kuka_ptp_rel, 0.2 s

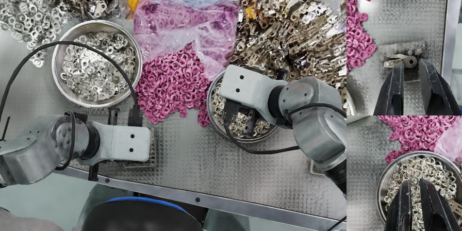R joints -43 -58 35 -22 25 54 56, 257 -95 67, 8 52 -85, 98 -19 -2, 9. L joints -31 64 -33 -55 -33 68 -41, 163 59 50, 3 -55 -83, -100 -6 0, 14. Camera 90 -15 954, 15 2 -99, 13 -99 0

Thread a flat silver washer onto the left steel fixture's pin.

R: GRIP(0.0)
L: PTP_REL {A1 -0.38, A2 0.83, A3 -0.20, A4 0.35, A5 -0.21, A6 -1.16, A7 -0.39}
L: GRIP(27.2)
